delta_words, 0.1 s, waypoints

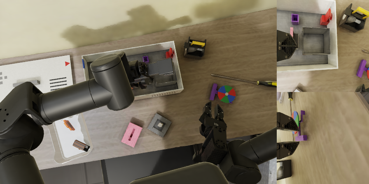R 286 936 101, 26 71 66, -93 0 36, 24. L 42 878 202, 33 93 14, 16 9 -98, 0. Camera 990, 0 99 17, 100 0 0

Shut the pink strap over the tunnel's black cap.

R near 1 tipaway 0 close 1 L left 2 down 2 near 1 ccw 1 tipleft 1
